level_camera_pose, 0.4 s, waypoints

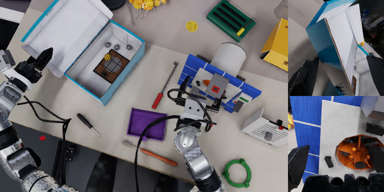R 166 666 227, 34 4 94, 93 -18 -32, 83. L -287 665 321, 40 23 89, 73 -67 -16, 63. Camera 807, 0 96 28, 100 0 0
R542666307534504594593482468083 L428666330540523589573433484063

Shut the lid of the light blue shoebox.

R543673306533504594593483468083 L434657326540520589587462469058
